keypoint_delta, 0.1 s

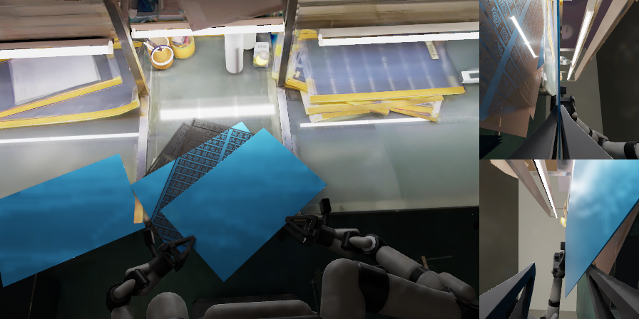R 138 1135 335, -94 -5 35, -4 100 3, 58. L -144 1149 288, 75 1 67, 1 -100 1, 3. Camera 1224, 0 90 43, 100 0 0

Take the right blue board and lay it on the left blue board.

R544505480499500503501509501 L477506481475495524476486525
